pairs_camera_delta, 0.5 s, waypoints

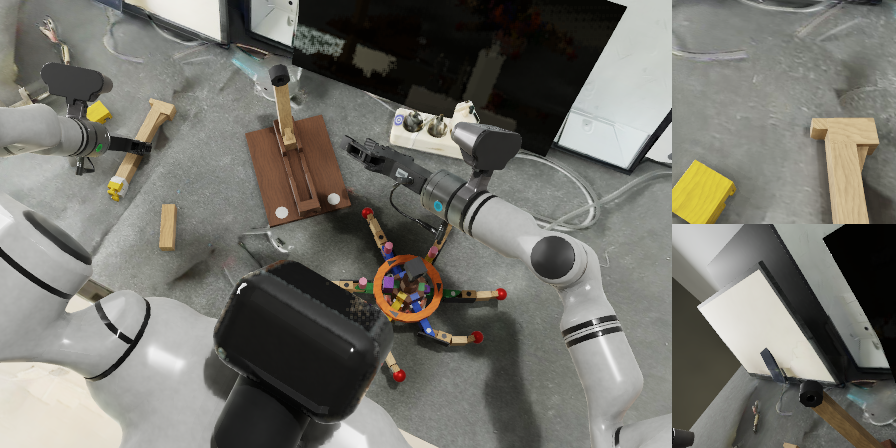R 36 -110 878, -65 -46 60, 68 -2 73, 42. L -364 -145 1123, 14 -7 99, 95 29 -11, 34. Camera 1013, 0 -38 -93

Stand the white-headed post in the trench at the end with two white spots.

R: position x=+0 y=+0 z=+0 rotation rx=+0.0 ry=+0.0 rz=+0.0 grip=+1 | L: position x=+3 y=-1 z=+12 rotation rx=+0.1 ry=+0.2 rz=+0.1 grip=-4
